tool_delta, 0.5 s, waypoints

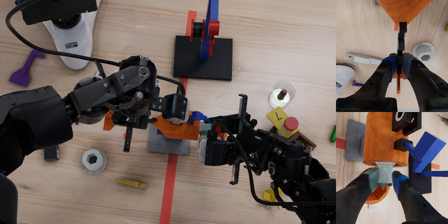R 74 805 237, -60 64 49, 7 -57 82, 18. L -73 804 254, -13 99 2, -11 1 -99, 6. Camera 910, 0 95 32, 100 0 0

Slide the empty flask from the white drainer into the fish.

R496502498499500501482 L505500499500503500494
